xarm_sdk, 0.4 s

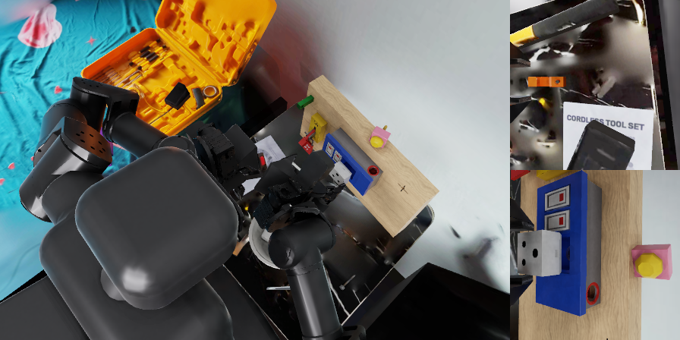R 462 3 162, 86 -8 -51, -9 -100 0, 43. L 275 159 78, -2 -17 -99, 99 -12 0, 28. Camera 33 -205 1086, 30 34 -89, 75 -66 0
right.set_servo_cartesian([462.3, 3.4, 162.3, 179.7, -59.6, -4.9])
right.set_gripper_position(349)
left.set_servo_cartesian([274.6, 159.5, 78.4, 179.9, 9.8, 83.0])
left.set_gripper_position(231)

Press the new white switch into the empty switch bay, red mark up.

right.set_servo_cartesian([474.7, 3.5, 160.7, 179.9, -59.6, -5.2])
right.set_gripper_position(0)
left.set_servo_cartesian([274.7, 159.5, 78.4, 179.9, 9.8, 83.0])
left.set_gripper_position(227)
